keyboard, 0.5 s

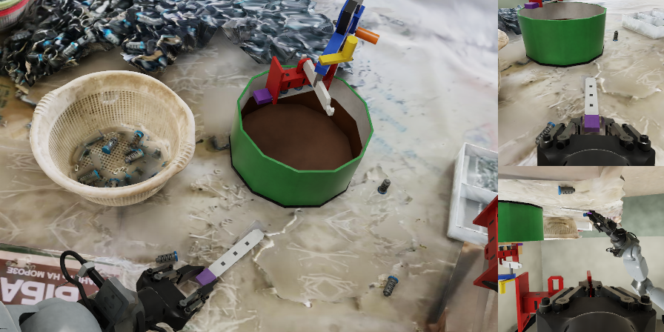R 421 685 318, -98 0 21, -21 0 -98, 5. L 56 841 368, 61 53 59, 71 -3 -70, 31. Camera 851, 12 82 56, 99 -14 0

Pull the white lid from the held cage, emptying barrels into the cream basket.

R> x5 L> a3 r17 s2
